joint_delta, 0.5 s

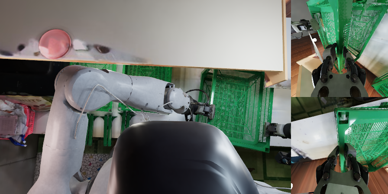R joints -89 56 42 -120 -134 14 -30, 203 -484 263, 1 11 -99, 14 98 11, 15. L joints 155 98 -140 -94 79 8 6, 266 -242 268, -11 -81 -58, 9 58 -81, 18. Camera 181 28 1072, 17 1 -99, 5 -100 0

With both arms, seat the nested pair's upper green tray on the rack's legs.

R488485499507493495512485 L513510505514504502499482
